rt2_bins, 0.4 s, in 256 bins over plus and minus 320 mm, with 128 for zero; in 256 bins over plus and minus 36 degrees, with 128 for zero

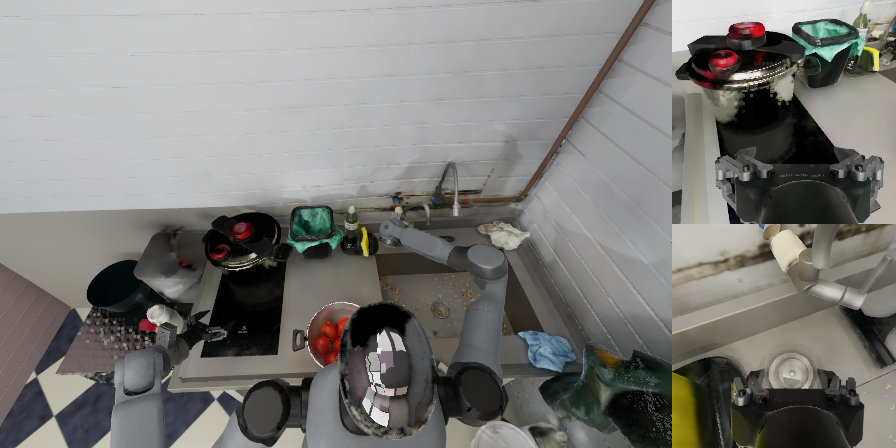R 706 -204 19, 46 -19 -87, -37 -93 0, 72. L 305 456 188, 74 -31 -59, -39 -92 1, 102. Camera -121 61 1114, 66 0 -75, -4 -100 -3

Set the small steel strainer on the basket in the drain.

0 128 128 127 128 128 128 102 128 128 128 128 128 128 0
